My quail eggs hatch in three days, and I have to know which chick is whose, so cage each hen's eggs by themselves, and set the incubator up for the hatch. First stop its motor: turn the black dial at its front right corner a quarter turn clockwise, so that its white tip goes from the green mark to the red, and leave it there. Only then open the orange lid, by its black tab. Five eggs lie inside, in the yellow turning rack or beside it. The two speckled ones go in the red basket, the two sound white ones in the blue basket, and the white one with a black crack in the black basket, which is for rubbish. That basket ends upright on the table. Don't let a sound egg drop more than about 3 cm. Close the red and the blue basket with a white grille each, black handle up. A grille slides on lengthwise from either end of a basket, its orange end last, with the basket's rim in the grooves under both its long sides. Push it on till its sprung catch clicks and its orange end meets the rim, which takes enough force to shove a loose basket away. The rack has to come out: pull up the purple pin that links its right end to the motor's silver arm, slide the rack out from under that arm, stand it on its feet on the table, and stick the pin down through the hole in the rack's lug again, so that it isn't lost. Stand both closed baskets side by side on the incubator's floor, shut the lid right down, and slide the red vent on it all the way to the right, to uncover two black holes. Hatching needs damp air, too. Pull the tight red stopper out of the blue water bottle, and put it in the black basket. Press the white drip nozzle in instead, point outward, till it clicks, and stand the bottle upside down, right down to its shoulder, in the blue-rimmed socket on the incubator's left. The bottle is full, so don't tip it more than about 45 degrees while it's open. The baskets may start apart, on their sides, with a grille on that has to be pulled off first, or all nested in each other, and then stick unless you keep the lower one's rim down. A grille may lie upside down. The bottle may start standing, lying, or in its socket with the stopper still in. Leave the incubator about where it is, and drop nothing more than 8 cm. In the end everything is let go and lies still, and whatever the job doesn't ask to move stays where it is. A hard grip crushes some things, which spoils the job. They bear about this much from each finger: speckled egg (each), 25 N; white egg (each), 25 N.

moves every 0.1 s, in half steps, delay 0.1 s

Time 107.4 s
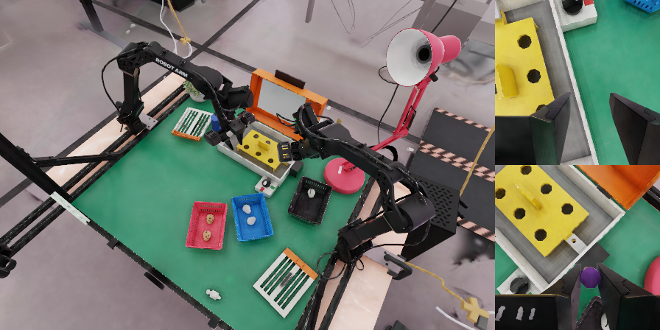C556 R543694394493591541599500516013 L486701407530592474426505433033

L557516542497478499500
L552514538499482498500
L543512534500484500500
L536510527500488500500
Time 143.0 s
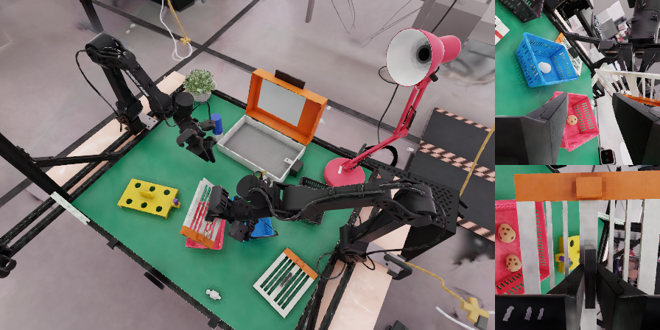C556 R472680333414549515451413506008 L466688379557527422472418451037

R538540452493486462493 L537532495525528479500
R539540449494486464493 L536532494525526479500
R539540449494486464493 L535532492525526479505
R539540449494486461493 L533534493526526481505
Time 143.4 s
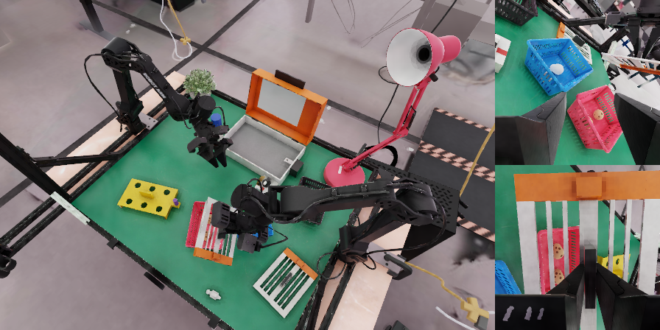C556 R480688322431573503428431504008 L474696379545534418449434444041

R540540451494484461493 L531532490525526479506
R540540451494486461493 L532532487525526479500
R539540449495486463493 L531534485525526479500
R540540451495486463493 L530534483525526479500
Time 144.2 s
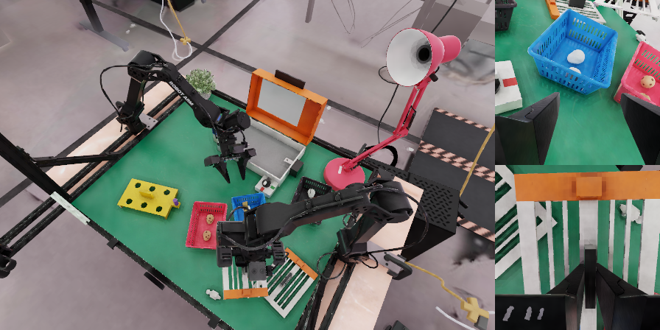C556 R495703304476596488404475491008 L485710375527552419417470453052

R536524486498492478493 L516520488516514488500
R530514507499494487493 L514514491512512490500
R532510520499496491493 L511518491512512492500
R536512522500496488493 L514516491511512491500
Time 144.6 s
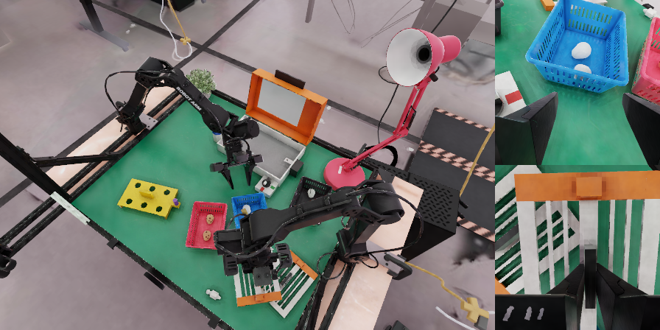C556 R503708301493599486401491486008 L490715372523559423410484461055

R528510518499498491493 L509514492510510494500
R520506513498498494493 L508508495507506493500
R511504507 L506510494508508495505
L507512493507508493505
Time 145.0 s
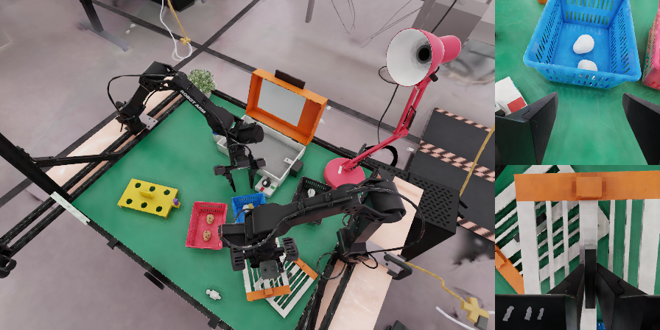C556 R509710305500599485401498484008 L492718371520564426406492467056

L509510492507508493500
L507510496507506496500
L507508496507506496500
L507506496507506496500
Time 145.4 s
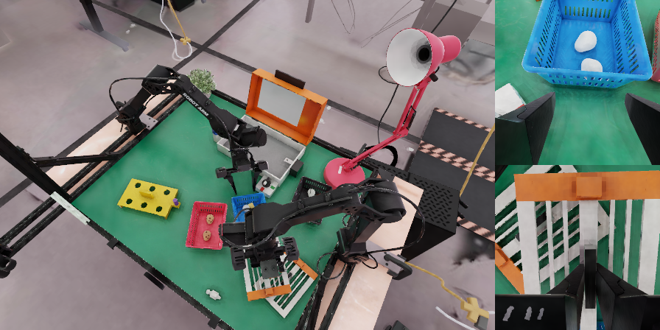C556 R509710305501599485401498484008 L494720370519567428404497472059

L506506494505506497500
L505506497505504497500
L504504500
hold
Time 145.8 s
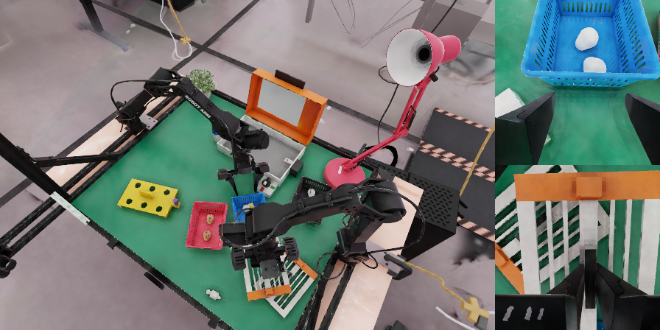C556 R509710305501599485401498484008 L495721370518569430403500475059

hold
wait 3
R494500509503500501493 L498502494
R491502520 L502502489500502500500
R489504524503498501493 L504502483
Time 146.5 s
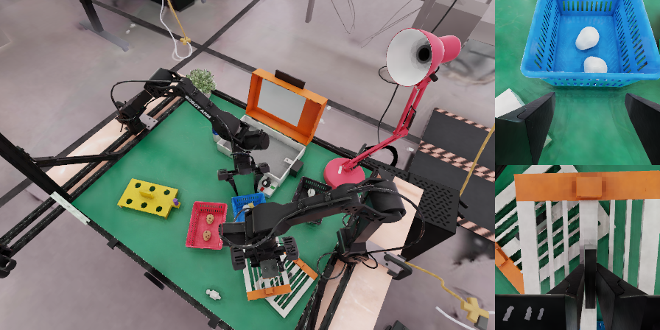C556 R509710306500599485401498483008 L495722369518569430403501476059

R493506523 L504502483
R494506520 L502502492
R496504519
R496502517
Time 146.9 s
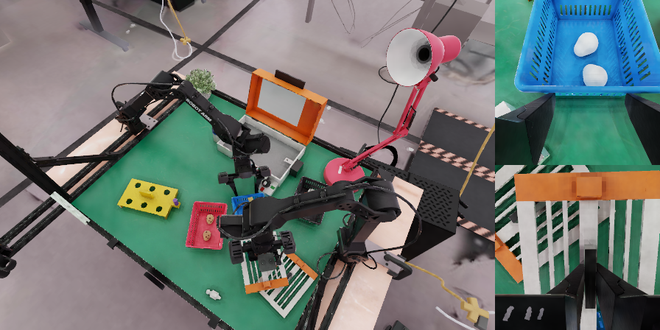C556 R508711310501599486402498483008 L495722367517569430403501477059

R495500515
R499502513
R498500508
R497500507
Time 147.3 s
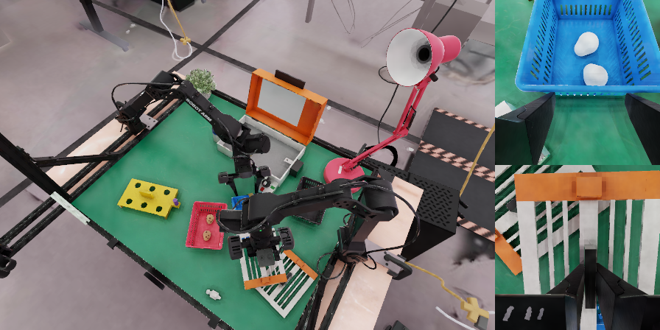C556 R507711313500599486402498483008 L495722367517569430403501477059

R498500508
R499502510
R498500511
R500500507
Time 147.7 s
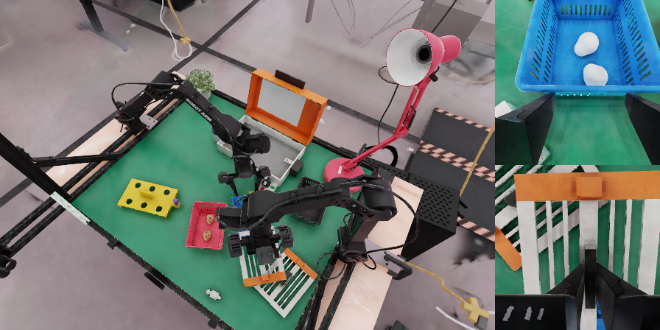C556 R506711314500599486402497483008 L495722367517569430403501477059

hold
hold
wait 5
R493500530
R490500559502500499493
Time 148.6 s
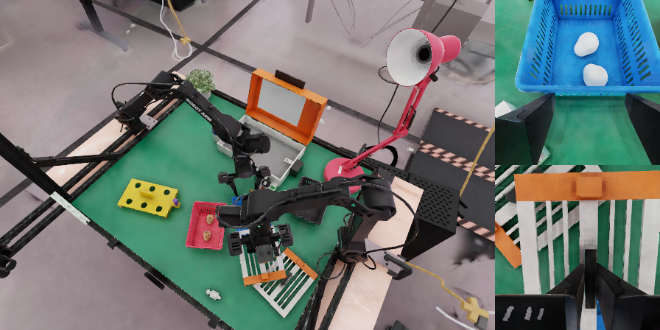C556 R506711315500599486402498483008 L495722367517569430403501477059

R491500546
R492500543
R490500559
R492500548
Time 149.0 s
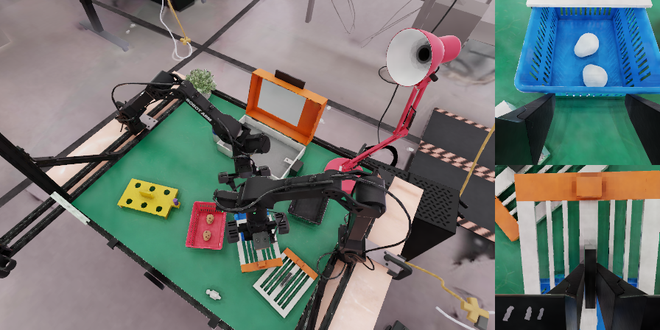C556 R504711326500599486401498483008 L495722367517569430403501477060

R491500546
R490500551
R491498549
R495500537
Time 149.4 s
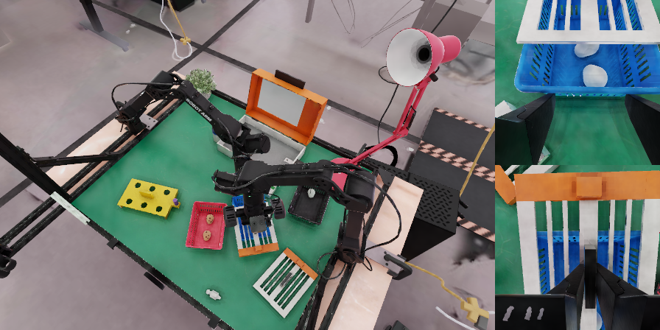C556 R502712336500599486402498483008 L495722367517569430403501477060

R494500532
R495500529
R495498522502500499493
R496500517
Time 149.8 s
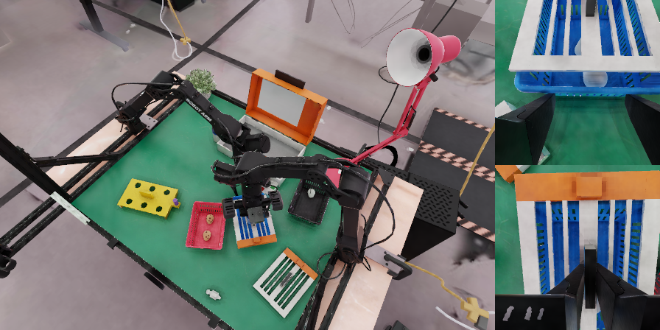C556 R501712342500599486402498483008 L495722367517569430403501477060

R499500510
R498500508
R498500511
R498500511
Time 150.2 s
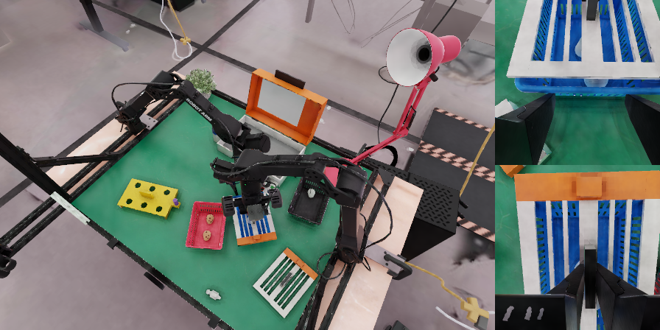C556 R501711344501599486402499483008 L496722367518569430403501477060

R498500511
R497500514
R498500511
R500500507
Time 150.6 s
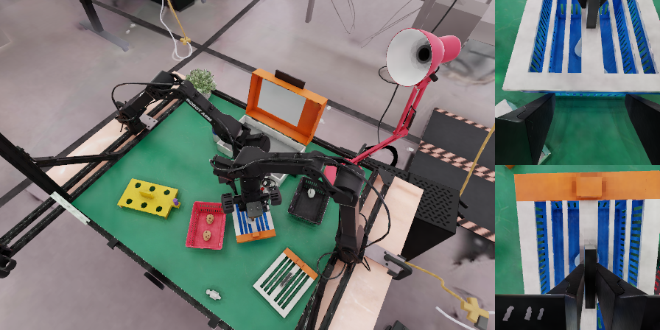C556 R500712346501599486402499483008 L495722367518569430403501477060

R500500504
R499500503
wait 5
R500466496500504500493 L494482520
R502432492500508500493 L488464541
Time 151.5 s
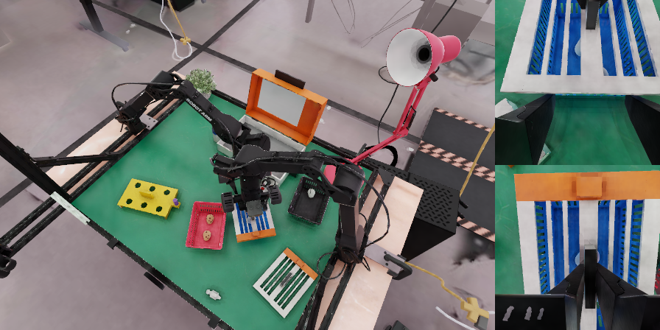C556 R500711347501599486402498483008 L495722367517569430403501477060

R504442483501518502493 L472458549
R509470473498526501493 L457466548
R505490478499524503493 L459480536
R504514483499518503493 L461482532
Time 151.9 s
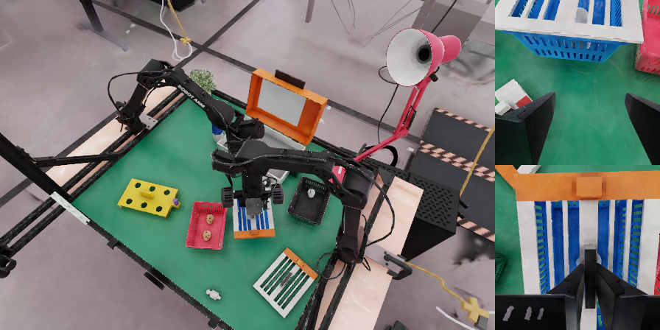C556 R501702345500599487400499493008 L490715375518569430403501477060

R503532486500514500493 L463484531
R503534486500512500493 L463484528
R501526487500510500493 L469488522
R503514493498506501493 L483494511
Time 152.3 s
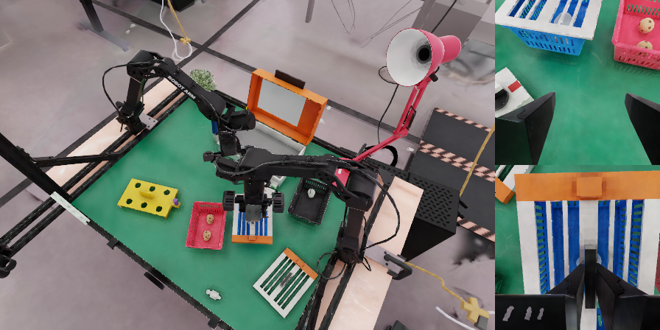C556 R501706342497599488400497504008 L483711381518569430403501477060

R502510496 L486496509
R501510497 L486494511
R501510497 L484496512
R502510499 L486496509
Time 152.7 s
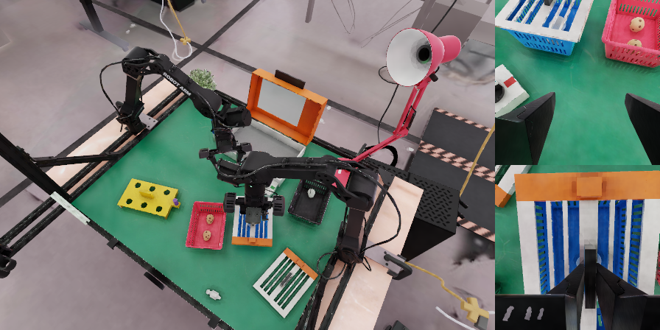C556 R502709341496599487400497507008 L479709383518569430403501477060

R501508497 L489498509
R501506497 L491498508
R501506497 L491498508
R501506497 L493498507
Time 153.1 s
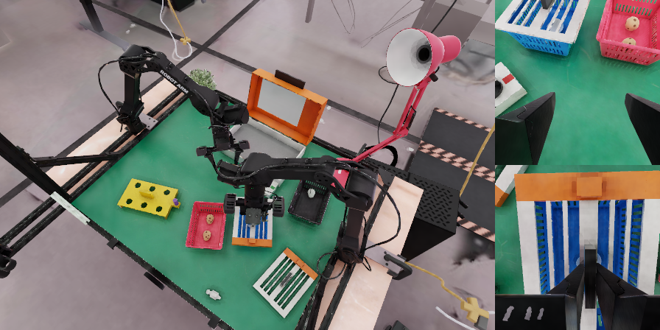C556 R501711341497599487400497507008 L477708384518569430403501477060

R501506497 L493498507
R501504497499502498523 L493500504
R502502499499502498523
R502500499500500500518
